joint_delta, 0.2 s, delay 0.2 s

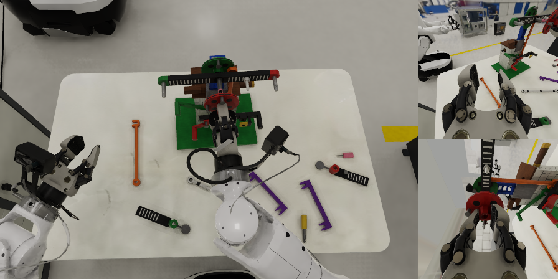R joints -74 -91 41 -108 12 31 -51, 504 6 308, 100 3 3, 3 -3 -100, 23. L joints 113 -50 -109 -115 43 -27 -12, 459 306 261, 86 -51 -4, -51 -86 0, 41. Camera 186 53 897, 39 -2 -92, -6 -100 0

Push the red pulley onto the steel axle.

R501482508508506502492477 L500500500500500500500499
